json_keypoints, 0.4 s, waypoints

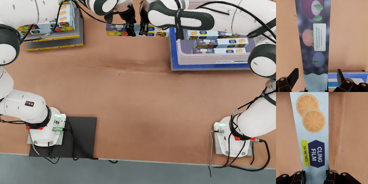R 449 15 280, -1 25 -97, -100 -2 1, 37. L 450 50 284, 1 -26 -97, 100 2 0, 80. Camera -196 -1 1142, 33 1 -94, 5 -100 0
{"right": {"points": [450.1, -15.0, 396.5, 477.5, 15.6, 280.1, 420.3, 14.6, 280.5]}, "left": {"points": [449.5, 81.2, 400.4, 500.4, 51.1, 284.5, 400.2, 49.3, 284.3]}}

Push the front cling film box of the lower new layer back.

{"right": {"points": [449.2, -15.3, 396.9, 458.1, 15.1, 280.8, 438.1, 14.7, 280.9]}, "left": {"points": [447.8, 82.8, 395.5, 498.2, 52.8, 279.4, 397.9, 51.1, 279.7]}}
